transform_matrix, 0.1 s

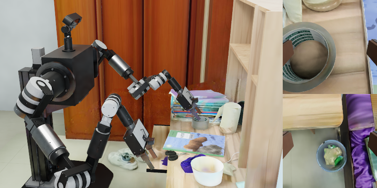R 606 -515 127, 52 0 -85, 0 -100 0, 74. L 780 69 91, 65 -4 -76, -6 -100 0, 74. Base. Camera 769 -1684 843, -17 92 -34, 98 18 0
right matrix: 0.853 0.002 0.521 0.606 0.002 -1.000 0.000 -0.515 0.521 0.001 -0.853 0.127; gripper: 0.074
left matrix: 0.762 -0.061 0.645 0.780 -0.049 -0.998 -0.036 0.069 0.646 -0.004 -0.763 0.091; gripper: 0.074
base: 0.000 0.000 0.000

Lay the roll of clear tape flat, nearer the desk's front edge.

right matrix: 0.854 0.002 0.520 0.606 0.002 -1.000 0.001 -0.515 0.520 0.001 -0.854 0.127
left matrix: 0.762 -0.060 0.645 0.781 -0.048 -0.998 -0.036 0.068 0.646 -0.003 -0.763 0.089; gripper: 0.065
